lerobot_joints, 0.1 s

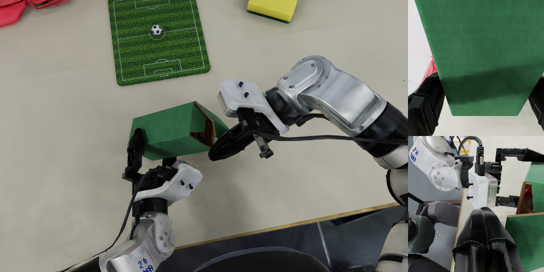R joints -80 -57 49 6 58 43 73, 259 -22 159, -26 83 -50, 94 10 -33, 0. L joints -39 45 -59 -31 -19 52 49, 328 71 67, 97 -15 -17, -23 -57 -79, 64. Camera 103 28 672, 34 -7 -94, -20 -98 0
{"right_j1.pos": -79.7, "right_j2.pos": -56.9, "right_j3.pos": 49.0, "right_j4.pos": 6.1, "right_j5.pos": 58.3, "right_j6.pos": 43.4, "right_j7.pos": 73.4, "right_grip.pos": 0, "left_j1.pos": -38.8, "left_j2.pos": 45.5, "left_j3.pos": -59.1, "left_j4.pos": -31.3, "left_j5.pos": -19.1, "left_j6.pos": 51.8, "left_j7.pos": 48.7, "left_grip.pos": 78}

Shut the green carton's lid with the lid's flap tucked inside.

{"right_j1.pos": -80.9, "right_j2.pos": -53.8, "right_j3.pos": 51.0, "right_j4.pos": 12.4, "right_j5.pos": 54.7, "right_j6.pos": 40.8, "right_j7.pos": 76.0, "right_grip.pos": 0, "left_j1.pos": -38.8, "left_j2.pos": 45.5, "left_j3.pos": -59.1, "left_j4.pos": -31.3, "left_j5.pos": -19.1, "left_j6.pos": 51.8, "left_j7.pos": 48.7, "left_grip.pos": 28}
